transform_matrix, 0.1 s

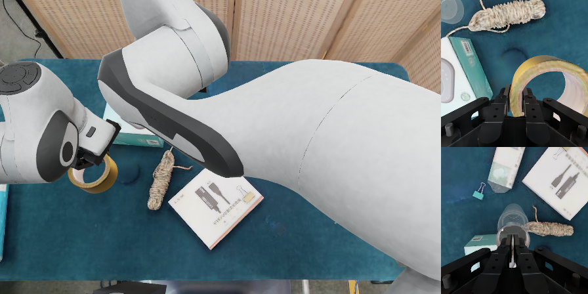R 501 132 257, 0 0 -100, -100 3 0, 3. L 392 319 160, 0 0 -100, -95 30 0, 14. Camera 177 11 835, 36 2 -93, 10 -100 2
right matrix: -0.026 -1.000 -0.002 0.501 -1.000 0.026 0.002 0.132 -0.002 0.002 -1.000 0.257; gripper: 0.003
left matrix: -0.301 -0.954 0.005 0.392 -0.954 0.301 0.002 0.319 -0.003 -0.004 -1.000 0.160; gripper: 0.014

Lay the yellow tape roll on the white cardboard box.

right matrix: -0.020 -1.000 0.001 0.501 -1.000 0.020 -0.004 0.131 0.004 -0.001 -1.000 0.253; gripper: 0.000
left matrix: -0.302 -0.953 0.004 0.392 -0.953 0.302 0.003 0.319 -0.004 -0.003 -1.000 0.160; gripper: 0.000
